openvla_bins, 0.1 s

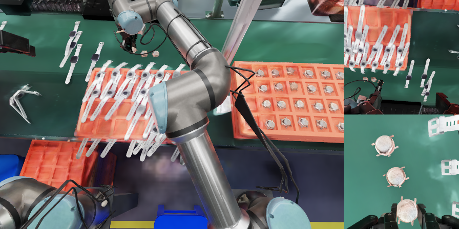R -203 -335 900, -2 35 93, -35 87 -34, 35. L -369 -147 414, 1 -11 99, -100 0 1, 88. Camera 737, -1 -39 -92

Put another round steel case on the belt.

128 129 130 128 128 128 29 128 128 128 128 128 128 255
